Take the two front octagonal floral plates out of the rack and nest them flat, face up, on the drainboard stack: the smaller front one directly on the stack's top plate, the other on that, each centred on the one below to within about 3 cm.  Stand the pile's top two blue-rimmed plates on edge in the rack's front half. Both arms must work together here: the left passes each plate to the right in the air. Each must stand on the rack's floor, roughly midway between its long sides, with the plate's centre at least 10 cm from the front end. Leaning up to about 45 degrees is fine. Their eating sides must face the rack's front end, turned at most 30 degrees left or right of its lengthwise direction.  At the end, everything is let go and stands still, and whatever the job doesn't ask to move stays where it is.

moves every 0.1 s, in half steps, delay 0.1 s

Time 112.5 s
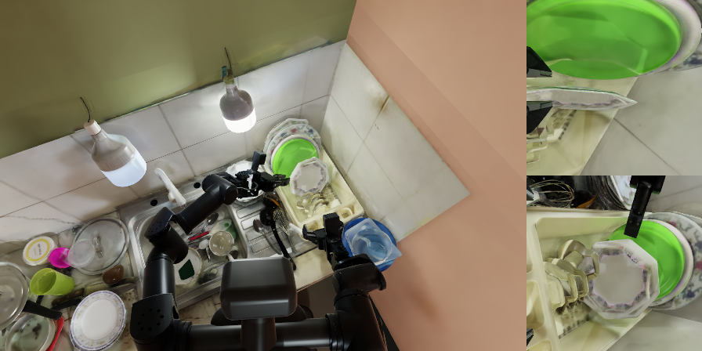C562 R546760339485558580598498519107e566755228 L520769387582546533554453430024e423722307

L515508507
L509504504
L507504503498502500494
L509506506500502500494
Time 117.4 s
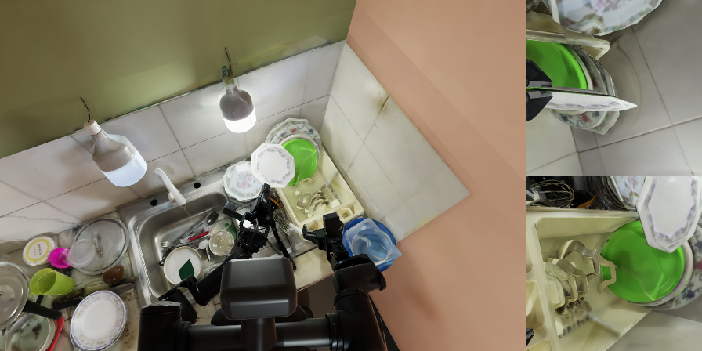C562 R546760339485558580598498519107e566755228 L498750370521517596536407508005e427758261

L460528484492468476496e532506482
L467526483494470478496
L466528485496470481496
L465538489494472480496e531500496
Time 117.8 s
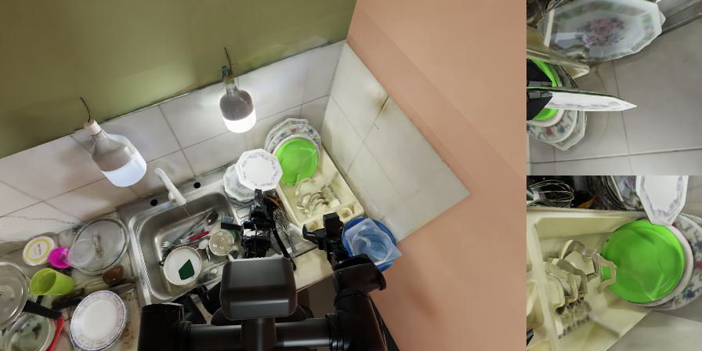C562 R546760339485558580598498519107e566755228 L490754368503519598519404518005e434759256

L464544499495476485496e516498511
L476536506498484489496
L482528507500488492496
L484524507499490494496
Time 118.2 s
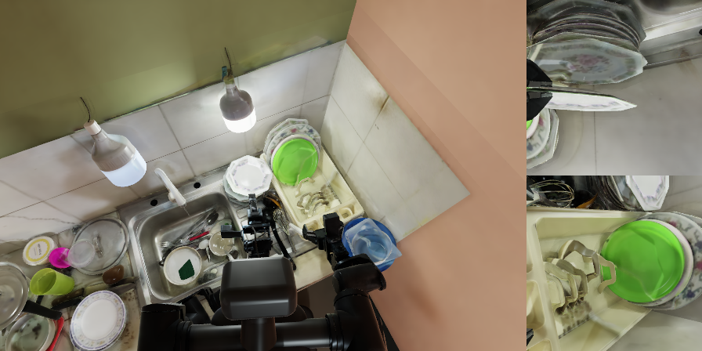C562 R546760339485558580598498519107e566755228 L484763367489523597505403524005e439759255

L485524505499492496496e493496527
L487518506499494496496e483494533
L494504509502498498496
L497502507503496496496
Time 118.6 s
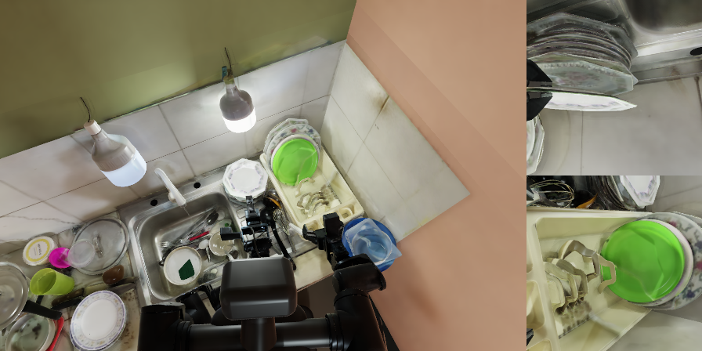C562 R546760339485558580598498519107e566755228 L480769368484526595500403526005e439759258

L493508505
L493508505500496498496e492496523
L489510504500496498496e489494526
L499498506
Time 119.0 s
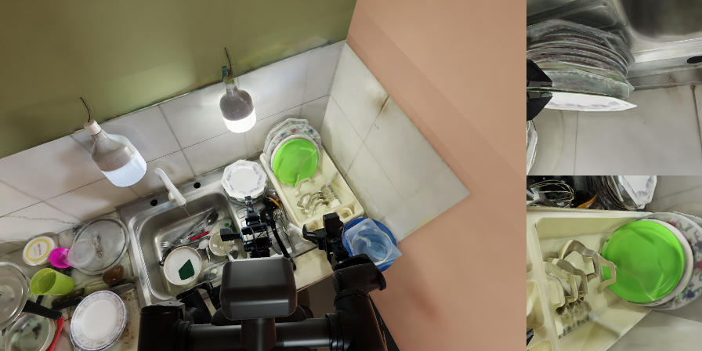C562 R546760339485558580598498519107e566755228 L479772368482526595498404526005e439758260

L500494502
L500496502
L500496502
L500496502
L500496502
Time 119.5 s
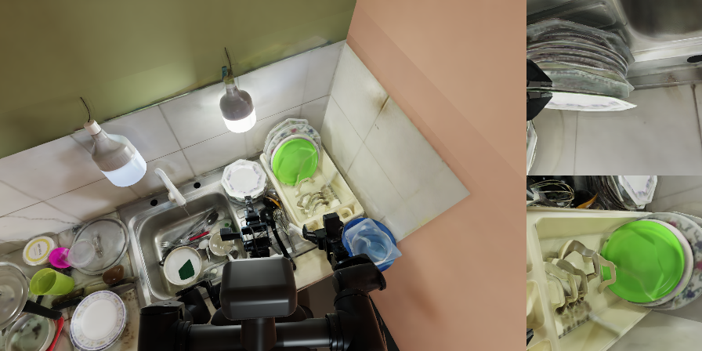C562 R546760339485558580598498519107e566755228 L479772369482526595498403526005e438758262

hold
hold
L499502504500502498496
L500508508503504496496
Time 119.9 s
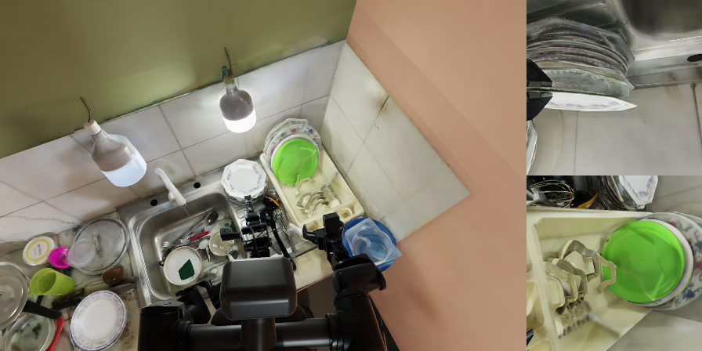C562 R546760339485558580598498519107e566755228 L479772369482525595498403525005e438758262

L497506507
L495510503500504498496e482498509
L499514504e478498510
L499508504
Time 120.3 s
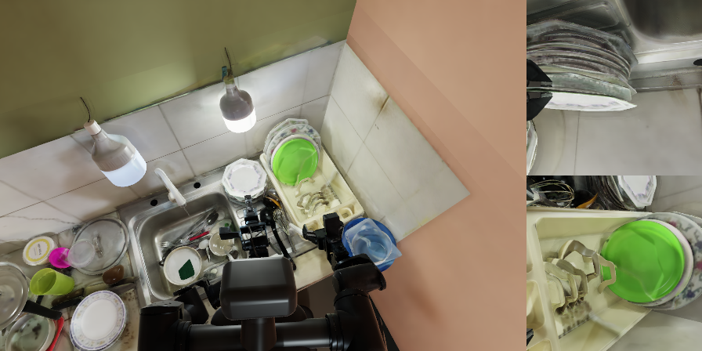C562 R546760339485558580598498519107e566755228 L479774370485525596496403525005e436758262

L502508502500502500496
L502512500
L500514500
L498514500
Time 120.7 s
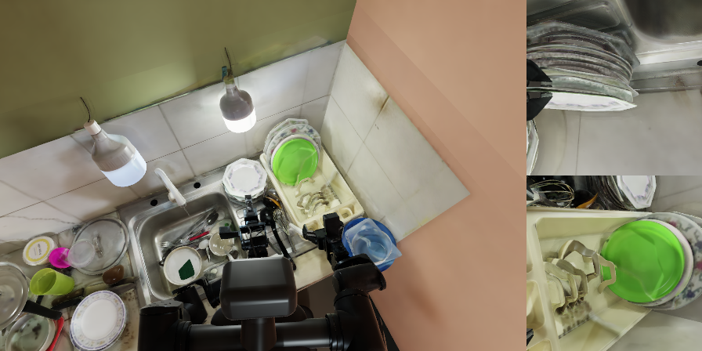C562 R546760339485558580598498519107e566755228 L479775371486524596496403524005e435758263

L498514498e493498507
L500516498e492498509
L500500500500500500496
L500500500
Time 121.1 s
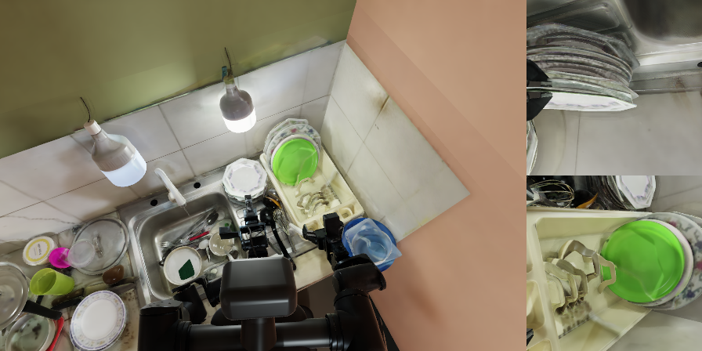C562 R546760339485558580598498519107e566755228 L479776371486523596496403523005e435757264

hold
hold
hold
L500504498500500500514
L500502498500500500507
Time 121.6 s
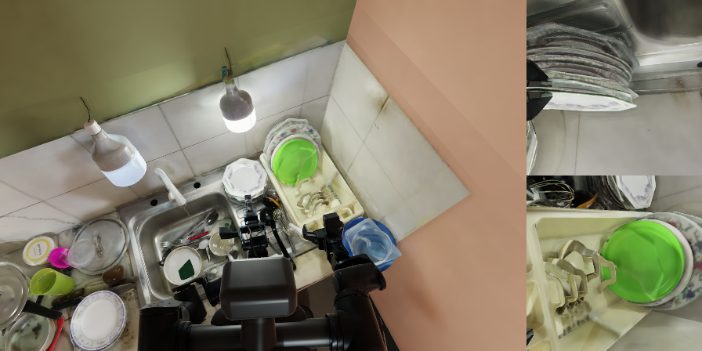C562 R546760339485558580598498519107e566755228 L479775371486523596496403523005e435757264

L501502496500500500505
L501504494
L502502488
L504502480
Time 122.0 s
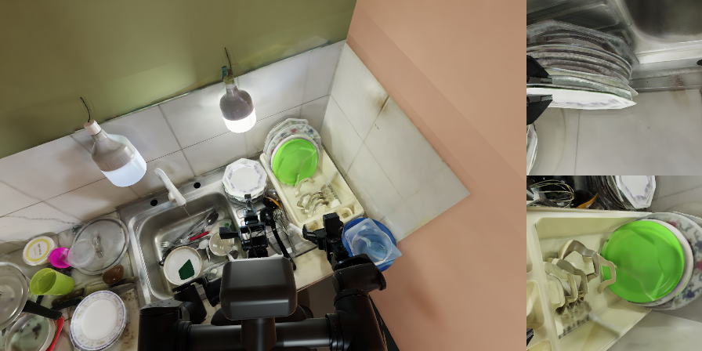C562 R546760339485558580598498519107e566755228 L479775371486523596496403522011e435757264

L504500468498500500505
L506496460498500500505
L500480457500502500510
L494470458500502500507
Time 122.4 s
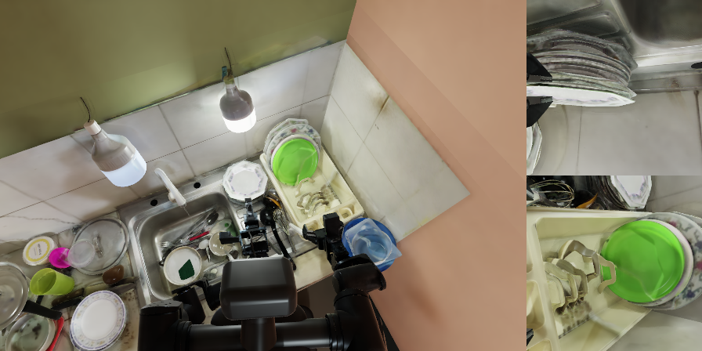C562 R546760339485558580598498519107e566755228 L479774366485523596496403523015e434758262

L488466457500500500510
L490464457500500500507e484506464
L495480475500502500505e494506468
L494502489
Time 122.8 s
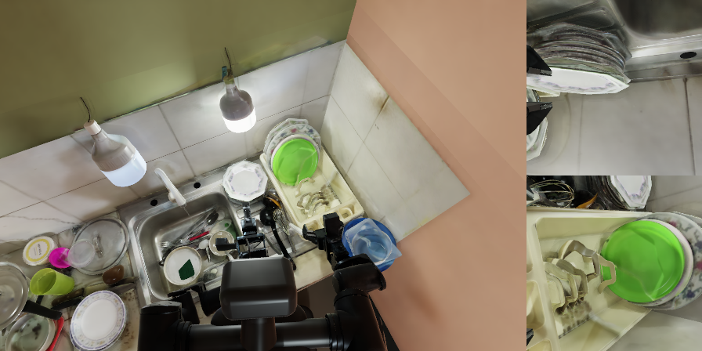C562 R546760339485558580598498519107e566755228 L478766357486523596496403523026e430759259

L496504497
hold
hold
L491500494
L484498489500504500500
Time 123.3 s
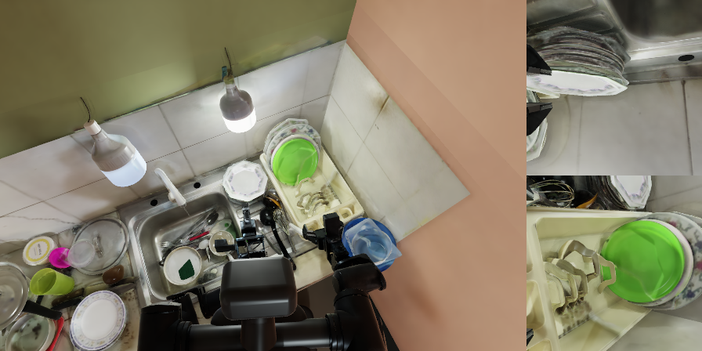C562 R546760339485558580598498519107e566755228 L477766356486524596496403523027e428759257

L466496475500510500500
L454494465502512500500e424494451
L448496455502514500500e416486439
L442500452498514500500
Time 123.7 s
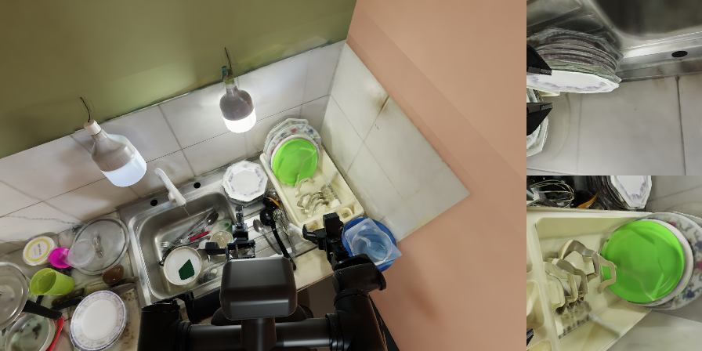C562 R546760339485558580598498519107e566755228 L470765352493522597498403522027e417757251

L440496452498512502500
L442492454500512502500
L444496452500510500500
L442496452e433456446
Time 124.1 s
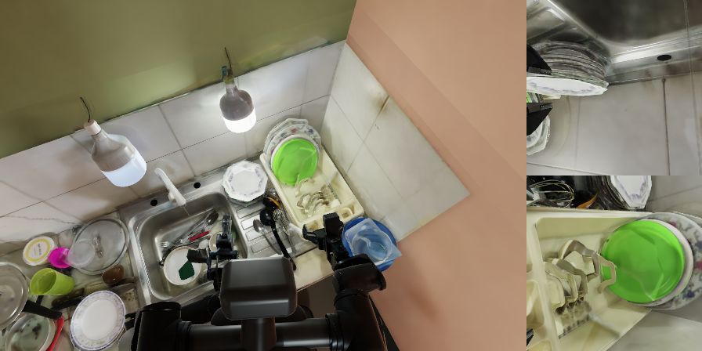C562 R546760339485558580598498519107e566755228 L459764342502523597500403523027e399751242

L445498449e448460445
L445502449500498502500
L445502449500494502500
L445504447500492500500
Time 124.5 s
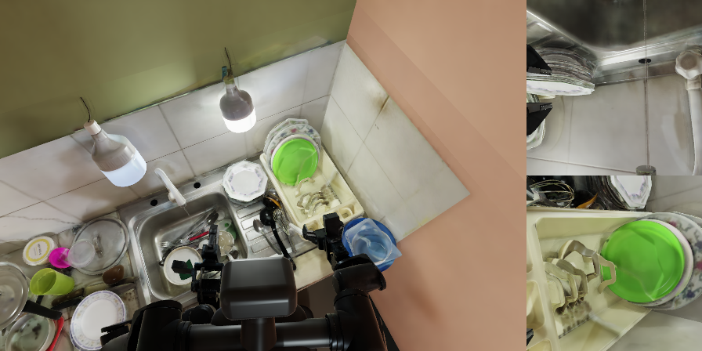C562 R546760339485558580598498519107e566755228 L448763333502522598501402522027e388742233

L448504445498490500500
L448506445498488502500
L449504447500486500500e491470441
L449506447498486500500e494468436
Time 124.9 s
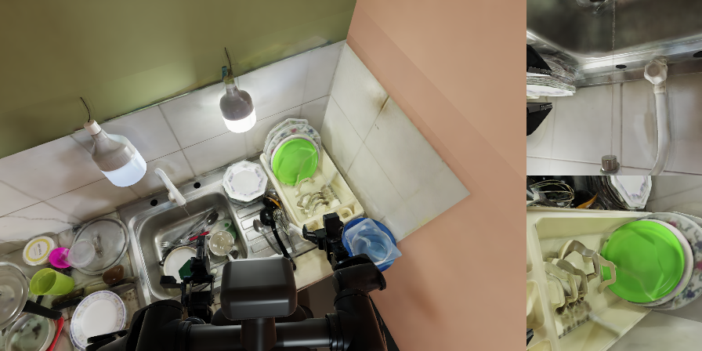C562 R546760339485558580598498519107e566755228 L438763324495521598499402521027e382736227

L446508445496486499500
L446506445498486500500
L448504445500486502500
L448504445498486502500e495454442
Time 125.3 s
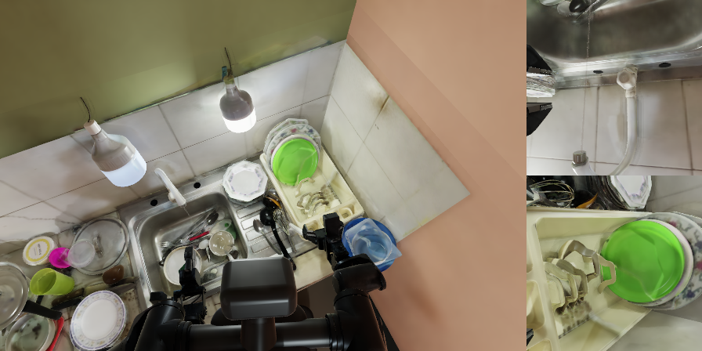C562 R546760339485558580598498519107e566755228 L426764312485521597497402520027e380728215

L448504445498486500500e500448435
L444506442498486500500
L446506445498484500500
L448504445498484502500e513450441
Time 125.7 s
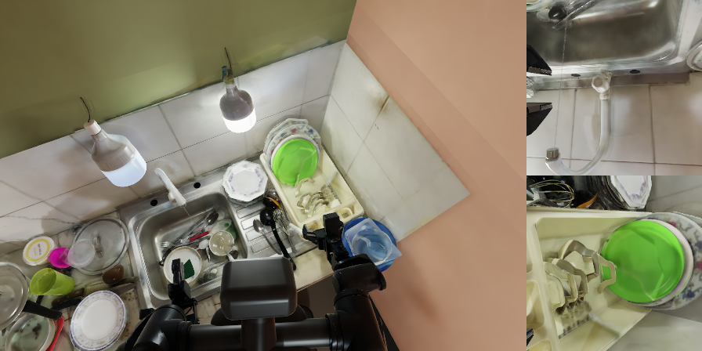C562 R546760339485558580598498519107e566755228 L417764303476521595494402520027e379720207

L448506445498482500500e525452434
L444510440496480499500
L446506443498480502500
L448506443498478502500
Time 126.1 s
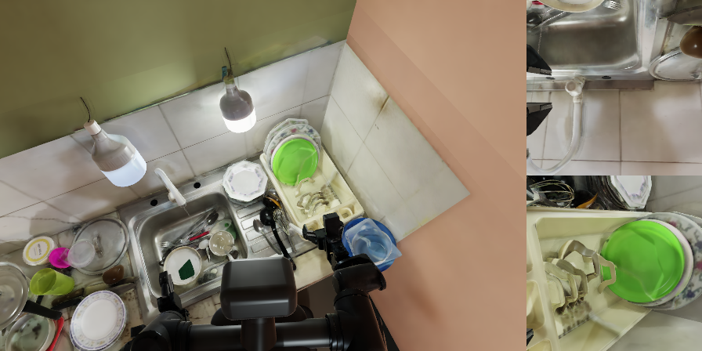C562 R546760339485558580598498519107e566755228 L406766291464522591491402520027e383710194

L448510443496476499500e546464444
L448510443496476499500e552464443
L446512441498476502500
L448512441498474502500
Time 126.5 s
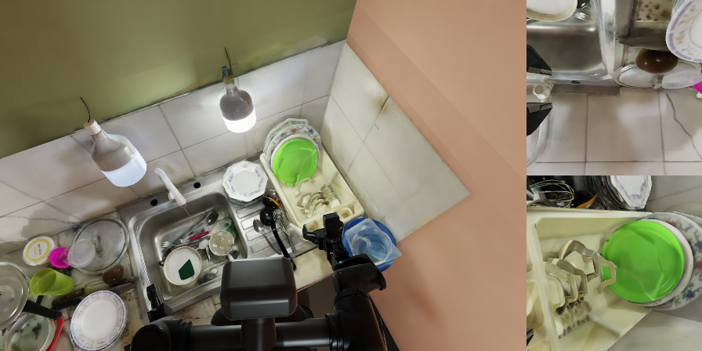C562 R546760339485558580598498519107e566755228 L397767282452523584487403520027e390704185

L450512441496474499500
L452510442496474499500
L455512440498472500500e562486463
L460516441498470498500e570494465
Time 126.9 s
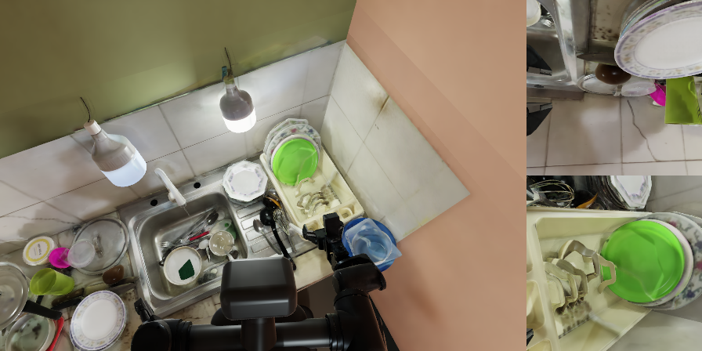C562 R546760339485558580598498519107e566755228 L387770270437525574483403519027e399699178

L467522441499468494500
L474522444499466494500
L486512469500480498500
L490512476503480496506
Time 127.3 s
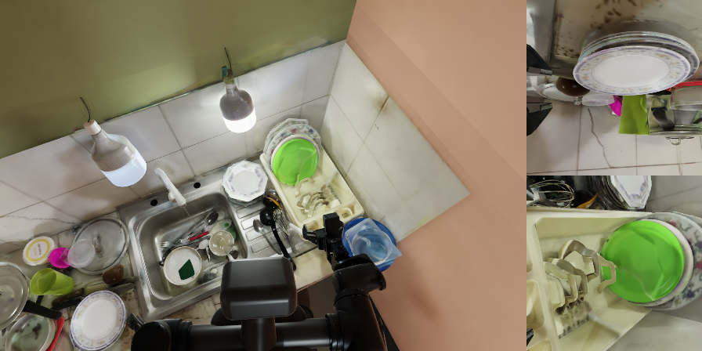C562 R546760339485558580598498519107e566755228 L381774258423529557475404515027e414700172

L492516468501476494506
L492516468501476494500e527516497
L495508483501488496500e502508502
L496504491502490498500
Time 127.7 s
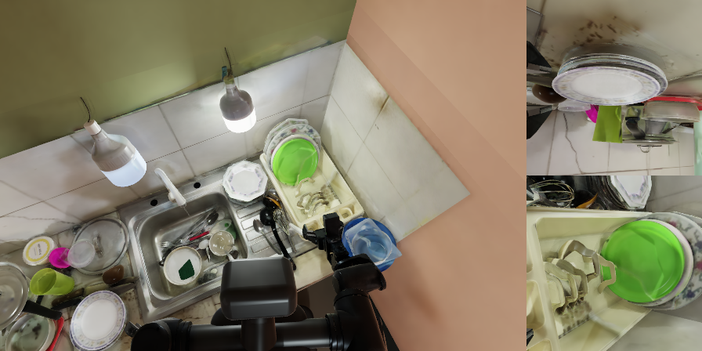C562 R546760339485558580598498519107e566755228 L379777252417532546469405511033e419702171

L496506487502488498500
L497508485500488498500
L495508485500490498500e495506503
L496508487500490498500e493506503
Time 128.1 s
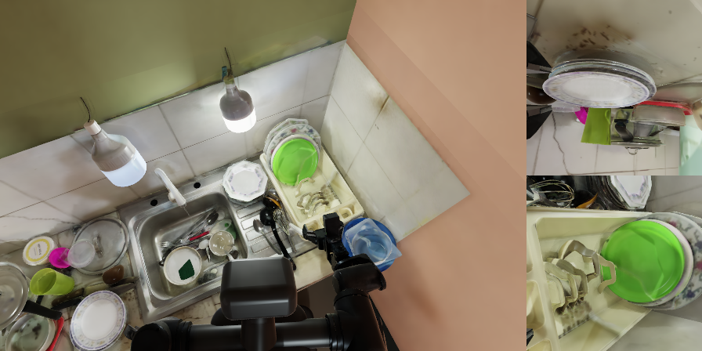C562 R546760339485558580598498519107e566755228 L379779249414534539467406507033e422704171

L496504491500492498500
L496504491502490498500
L497502493502492498500
hold
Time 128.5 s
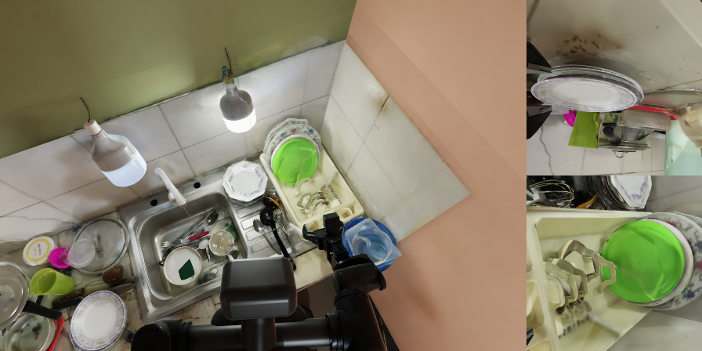C562 R546760339485558580598498519107e566755228 L378780246413535534465407505033e423705171

hold
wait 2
L493504503
L487510506
L473518511500496502490
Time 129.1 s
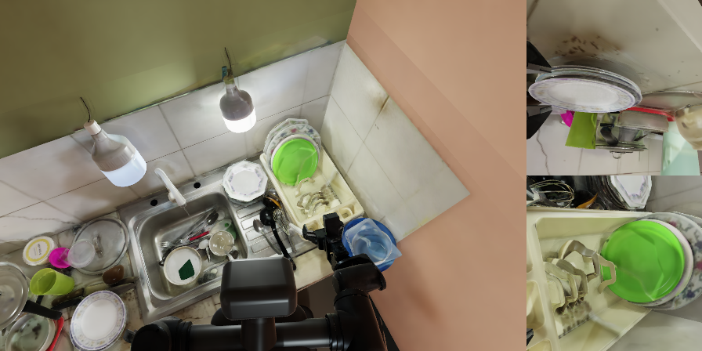C562 R546760339485558580598498519107e566755228 L378781246412535533464407504033e423707171

L466522518500494502490
L477514516500496502493
L479510512500498500490
L480514508500498500491
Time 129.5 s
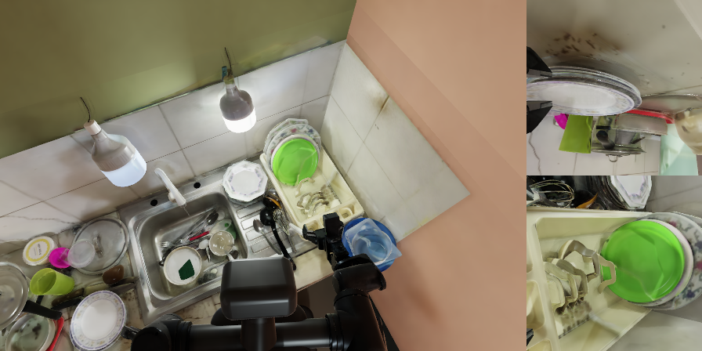C562 R546760339485558580598498519107e566755228 L373784249411535530464407503023e423712173

L478512510500496502494
L484510507
L486506508
L487506504
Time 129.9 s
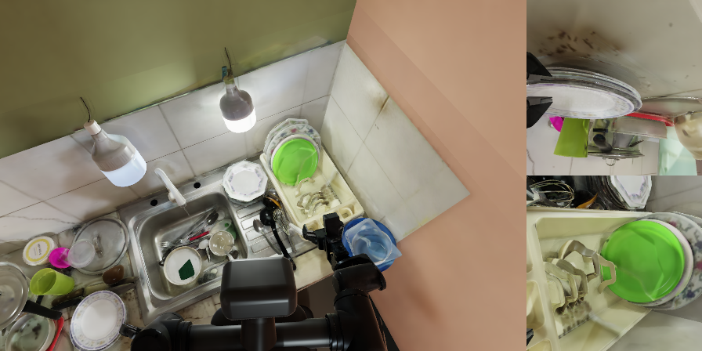C562 R546760339485558580598498519107e566755228 L369786251411535528464407503016e422716175

L487504504
L487504504
L487506504
L491504504
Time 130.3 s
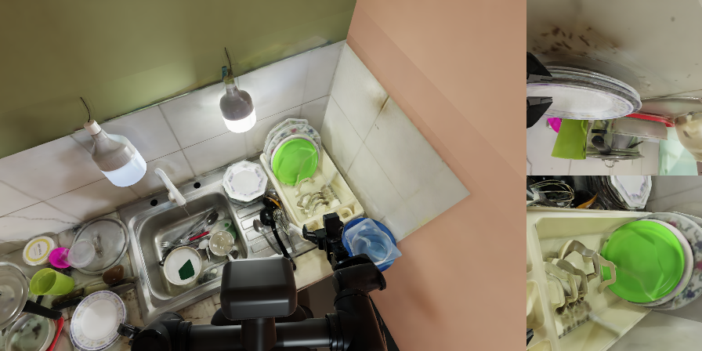C562 R546760339485558580598498519107e566755228 L367787251411535528464407503016e421717176

L493502503
L498502502500500500484e508502500
L498502500500500500484e509502498
L500500500502500500492
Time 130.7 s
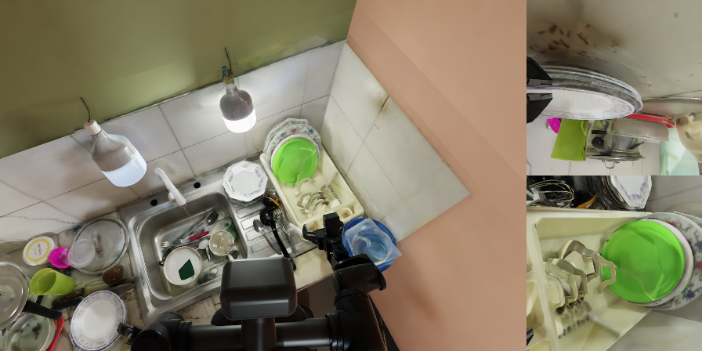C562 R546760339485558580598498519107e566755228 L366788252411535528464407503008e421718176

hold
hold
hold
hold
hold
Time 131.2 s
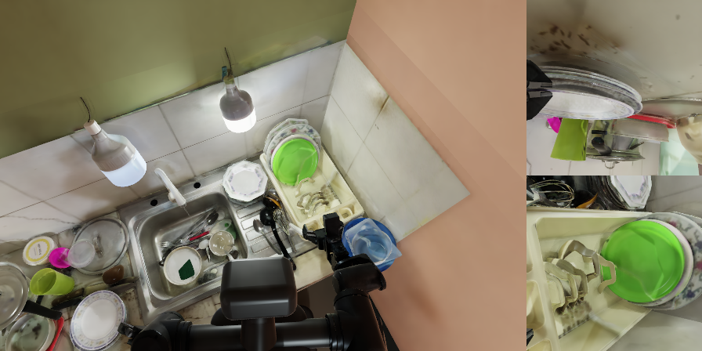C562 R546760339485558580598498519107e566755228 L366788252411535529464407502003e422718176

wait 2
L507500497
L513500496
L524498492
L530498492
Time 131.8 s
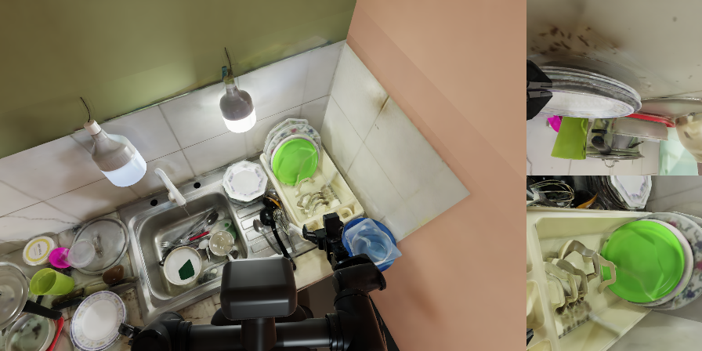C562 R546760339485558580598498519107e566755228 L366788251410534529465406502003e422717176

L522500494
L513500496
L513500498
L511500498
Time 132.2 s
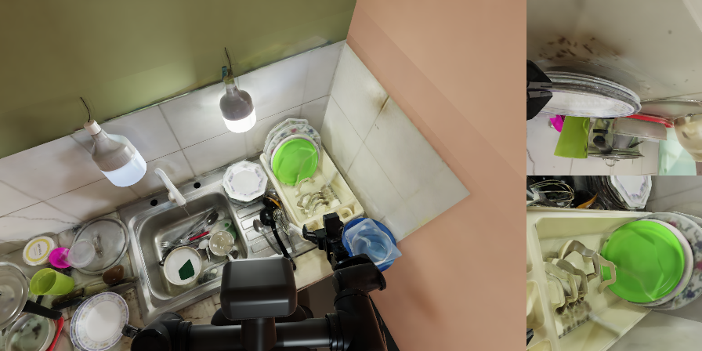C562 R546760339485558580598498519107e566755228 L370787250411534529465406502003e424716175

L506500499
L502500500498500500514
L502500500500500500514
L504502501500500500512
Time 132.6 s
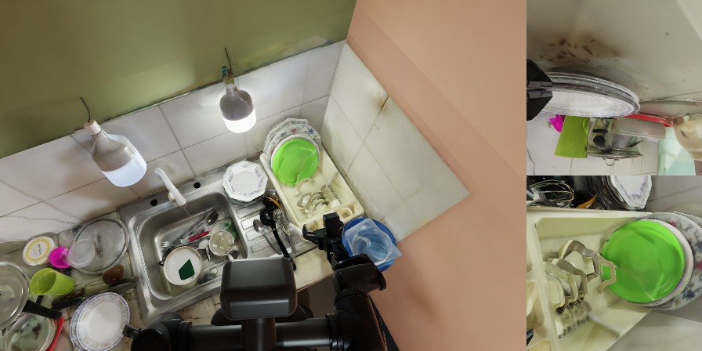C562 R546760339485558580598498519107e566755228 L371787250410534528465406503009e424716175

hold
hold
hold
hold
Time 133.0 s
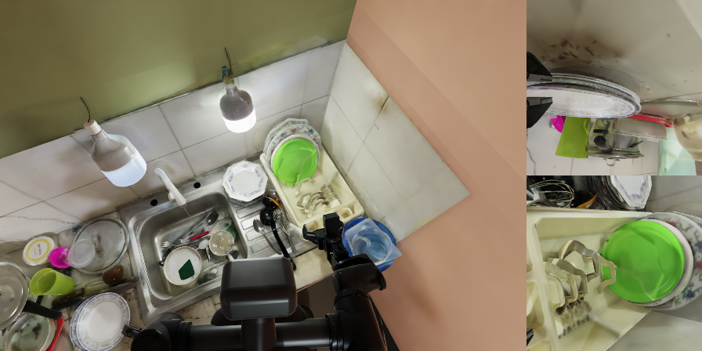C562 R546760339485558580598498519107e566755228 L371787250410534528465406503016e424716175

L496502501
L489504504
L485504505
L483504505
L485504505
L489502506
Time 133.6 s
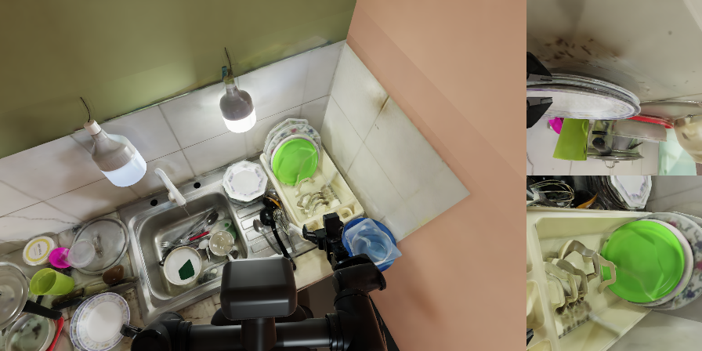C562 R546760339485558580598498519107e566755228 L369788251410535528465406503016e423717175

L491502504
L493502503500500500483
L496500501500500500483
L498498502500500500491
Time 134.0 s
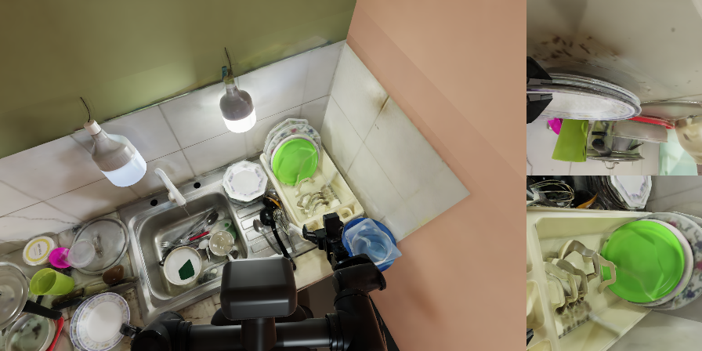C562 R546760339485558580598498519107e566755228 L368789251410534528465406503006e423718176

hold
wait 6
L500492500
L500484500
L500462500
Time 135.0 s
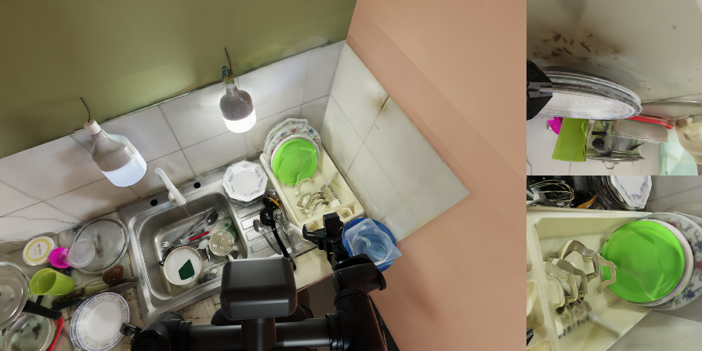C562 R546760339485558580598498519107e567755228 L368788251411535528464407503003e422717176

L500444502502502502497
Re522494500 L510442512504510511497
Re528492501 L523448519503516515497
R512502502 L541462528502524519497
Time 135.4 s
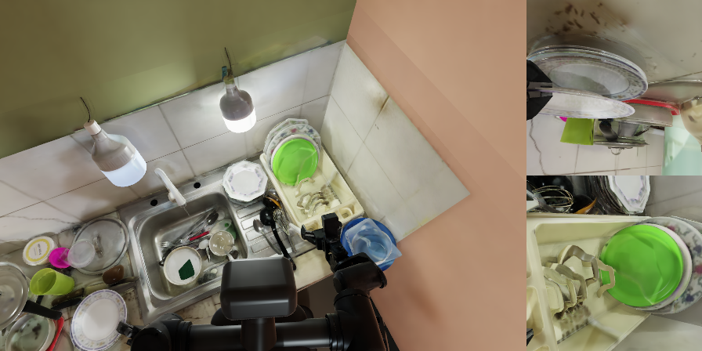C562 R544760338484558580598499520107e568755228 L369779253411532532468405503003e421713174

R504500501 L550468536504530523497
L556476539504532523497
Re529490499 L558478538503532525497
Re535488501 L557476540505532525497
